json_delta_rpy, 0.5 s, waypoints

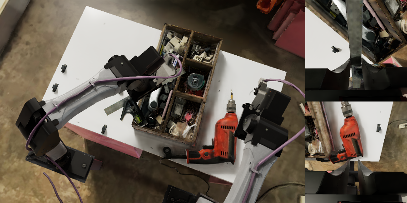R 267 -279 188, 32 1 -95, 0 -100 -1, 18. L 284 61 128, 18 -20 -96, -65 -76 4, 24. Camera 55 -72 1112, 22 8 -97, 35 -94 0

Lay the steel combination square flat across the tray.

{"right": {"position": {"x": 0.4, "y": -0.5, "z": -0.1}, "rotation": {"roll": 0.0, "pitch": -0.1, "yaw": -0.1}, "grip": 0.20}, "left": {"position": {"x": 55.5, "y": -27.9, "z": -9.5}, "rotation": {"roll": 0.3, "pitch": 1.3, "yaw": -27.4}, "grip": 0.00}}
